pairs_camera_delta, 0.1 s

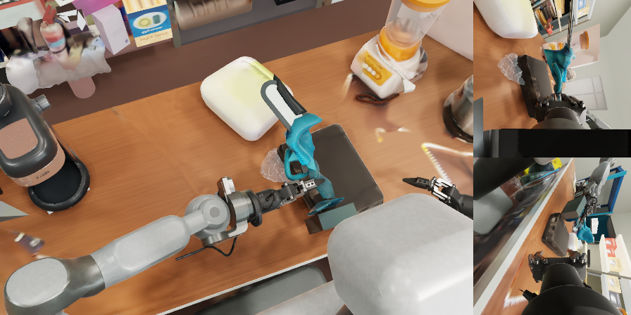R 413 79 1155, -77 -22 60, -39 -58 -71, 89. L 191 59 1112, 88 -26 40, 31 -33 -89, 21. Camera 1172, 0 -42 -91

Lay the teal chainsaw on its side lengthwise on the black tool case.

R: rotation rx=+0.0 ry=+0.1 rz=+0.0 grip=+1 | L: position x=+11 y=-10 z=+2 rotation rx=-0.7 ry=+2.3 rz=-0.5 grip=-21
